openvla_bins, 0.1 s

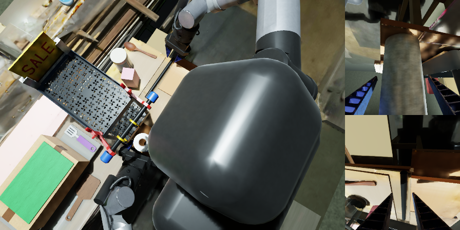R -3 -275 975, -27 29 92, 83 56 7, 40. L -124 131 892, 21 -53 82, -96 -27 7, 99. Camera 950, 0 -18 -98

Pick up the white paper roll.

128 128 128 128 128 128 96 128 128 128 128 129 128 143
